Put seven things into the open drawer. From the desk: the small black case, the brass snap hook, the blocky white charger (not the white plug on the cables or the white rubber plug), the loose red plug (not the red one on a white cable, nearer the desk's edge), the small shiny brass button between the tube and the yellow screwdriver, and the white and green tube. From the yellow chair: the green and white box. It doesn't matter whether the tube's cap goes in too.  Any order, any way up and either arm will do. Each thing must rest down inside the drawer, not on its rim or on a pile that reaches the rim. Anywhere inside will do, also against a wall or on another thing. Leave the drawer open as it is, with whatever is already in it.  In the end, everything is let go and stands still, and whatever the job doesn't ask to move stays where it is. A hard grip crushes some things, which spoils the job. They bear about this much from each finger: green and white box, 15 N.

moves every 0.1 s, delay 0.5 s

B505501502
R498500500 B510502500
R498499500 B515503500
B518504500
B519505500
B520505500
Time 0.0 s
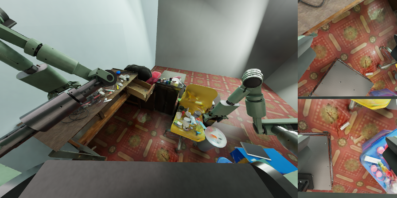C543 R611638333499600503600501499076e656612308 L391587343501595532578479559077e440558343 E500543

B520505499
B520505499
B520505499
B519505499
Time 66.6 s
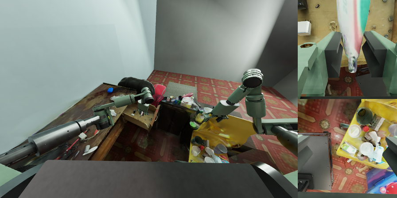C544 R613634330499600503600501498076e658608304 L485675376486598515591519462023e428600329 E500543

L497520502
L499510501500499500515e503496501
L500502499500499500515e500495503
L501499500500501500512
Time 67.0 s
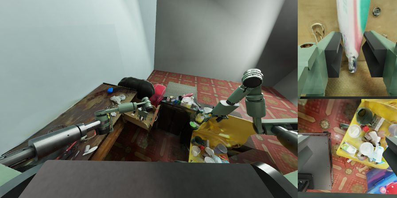C544 R613634330499600503600501498076e658608304 L482697378485598515593519467023e430604324 E500543

hold
hold
hold
hold
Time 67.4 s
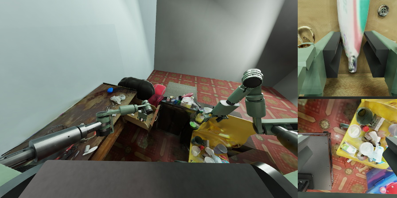C544 R613634330499600503600501498076e658608304 L482704378485598514593519467029e433605322 E500543

hold
hold
hold
hold
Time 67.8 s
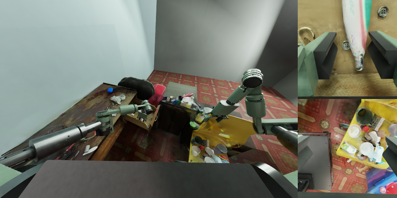C544 R613634330499600503600501498076e658608304 L482704378485598515593519467035e432604323 E500543

L501491499
L503481497
L505465496
L506451494
L504443495499506500500
L501440495498512499500e481474523
L499438495497513499500e481471523
L498438497497514499500
L493440494498514499500
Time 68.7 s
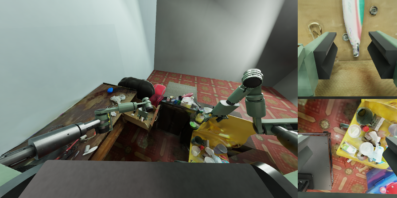C544 R613634330499600503600501498076e658608304 L484693376485598515592519467035e429602326 E500543

L488441491498514499500
L472452486497514499500
L458463481497514499500
L448480479497514499500
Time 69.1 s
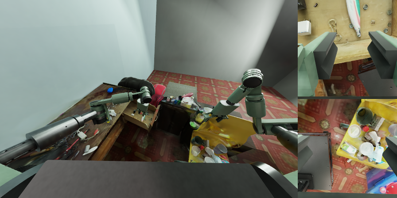C544 R613634330499600503600501498076e658608304 L484667373488598513585517451035e422592335 E500543

L444492479497514499500
L441497478497513499500
L442498478497513499500
L442499477496514500500
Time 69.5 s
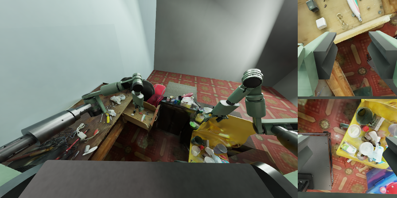C544 R613634330499600503600501498076e658608304 L476644368493599511572513432035e411585341 E500543

L441499477497514499500
L441499478497513499500
L441498477497513500500e446504473
L445500478497513499500e449505469
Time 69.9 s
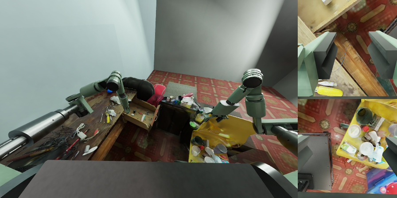C544 R613634330499600503600501498076e658608304 L455640360496600508558509419035e389587341 E500543

L447504479497512499500
L466513486498506500500
L485521494
L495514497
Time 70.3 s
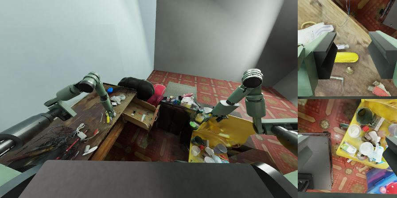C544 R613634330499600503600501498076e658608304 L426639349499600503535503406035e361589332 E500543

L498503499
hold
hold
L500508501500500500495
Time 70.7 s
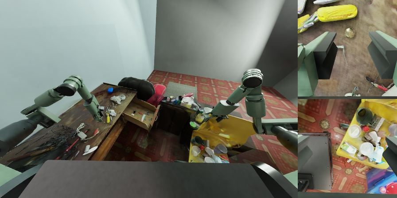C544 R613634330499600503600501498076e658608304 L409642343500600500522500402035e344591321 E500543

L499515503500500500495
L498520503500500500495
L499522502500500500493
L499519501499500500494
L499515500
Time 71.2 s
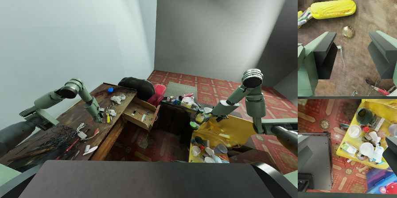C544 R613634330499600503600501498076e658608304 L408645342500600500522500402035e343592318 E500543

L499508500e501508494
L500502500e501506497
hold
hold
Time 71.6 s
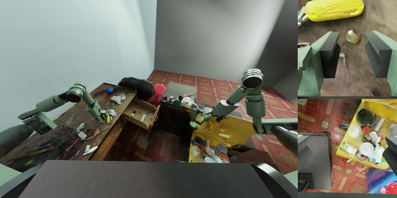C544 R613634330499600503600501498076e658608304 L407653344500600500522500402026e342595316 E500543

hold
L500501500
L500502500
L500502500
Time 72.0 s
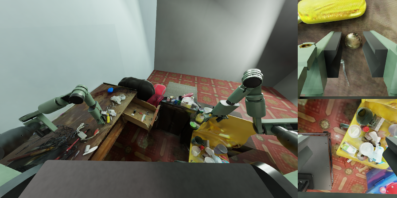C544 R613634330499600503600501498076e658608304 L407656343500600499521499402024e342598314 E500543

L500503500
L500503500
L500500500
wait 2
L500499499
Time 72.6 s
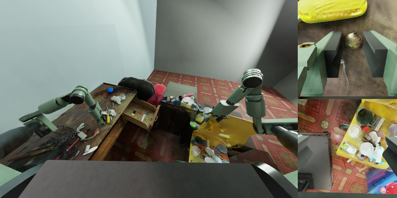C544 R613634330499600503600501498076e658608304 L407656344500600499522499402024e342598314 E500543

L500498499
hold
L500501500
L500502500
L500501500500500500495
L500501500500500500495
L500501500500500500493
L500500500500500500493
L500500499500500500493
L500501499500500500494
L500501499500500500495
L500500499499500500495
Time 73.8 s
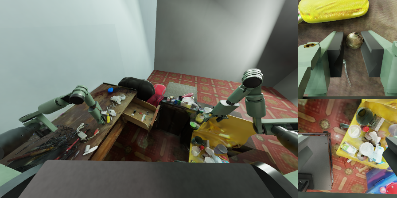C544 R613634330499600503600501498076e658608304 L407656344500600500521500402019e342598314 E500543

L500500500499500500495
L500501500500500500506
hold
hold
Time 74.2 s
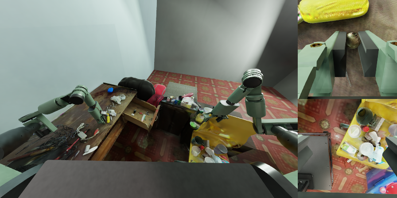C544 R613634330499600503600501498076e658608304 L407656344500600500521500402013e342598314 E500543

hold
L500494499
L500487499
L500479499
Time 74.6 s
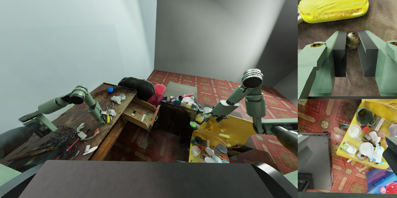C544 R613634330499600503600501498076e658608304 L407656344500600500521500402013e342598314 E500543

L500474500
L500481501
L500489501
L500495500
Le502504499
